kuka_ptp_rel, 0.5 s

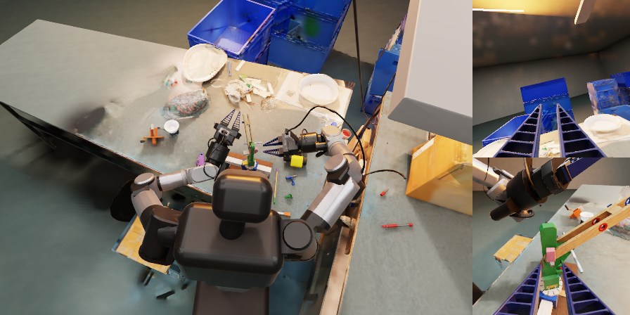R joints 80 -159 -53 -59 -29 -82 -34, 443 -117 224, -6 97 -24, 100 6 1, 31. L joints -49 43 -55 -110 -66 52 -7, 533 22 357, 81 -35 46, -30 -94 -19, 22. Camera -172 -22 1221, 49 3 -87, 8 -100 1

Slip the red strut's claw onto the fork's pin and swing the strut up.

R: PTP_REL {A1 1.66, A2 14.40, A3 0.84, A4 -12.90, A5 0.20, A6 5.76, A7 0.48}
R: GRIP(32.1)
L: GRIP(21.9)
